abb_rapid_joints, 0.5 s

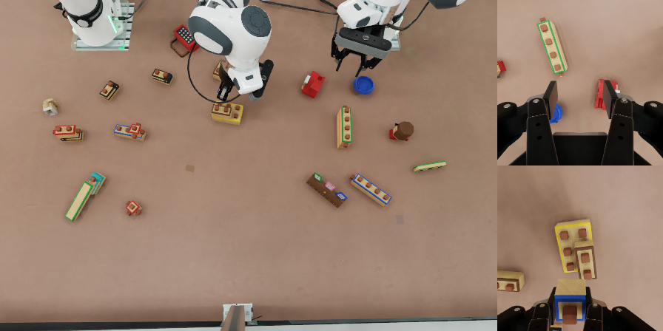R joints 29 31 32 -96 -20 106 -2, 343 -37 152, -10 -23 -97, 94 -35 -2, 32. L joints -72 -41 38 -153 34 125 -37, 345 312 269, 18 -6 -98, -37 -93 -1, 52. Camera 885 16 1050, -32 2 -95, 1 100 2
T_ROB_R: MoveAbsJ [29.0,31.2,32.1,-96.0,-19.6,106.3,-2.0], vmax, fine, tool0;
T_ROB_R: g_MoveTo 31.7;
T_ROB_L: MoveAbsJ [-71.8,-40.6,37.7,-153.0,34.0,125.1,-36.9], vmax, fine, tool0;
T_ROB_L: g_MoveTo 52.0;

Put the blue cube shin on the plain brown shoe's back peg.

T_ROB_R: MoveAbsJ [30.9,37.5,30.9,-92.5,-24.8,107.8,-4.2], vmax, fine, tool0;
T_ROB_R: g_MoveTo 0.3;
T_ROB_L: MoveAbsJ [-71.6,-39.4,42.9,-142.3,29.4,113.5,-26.3], vmax, fine, tool0;
T_ROB_L: g_MoveTo 51.5;
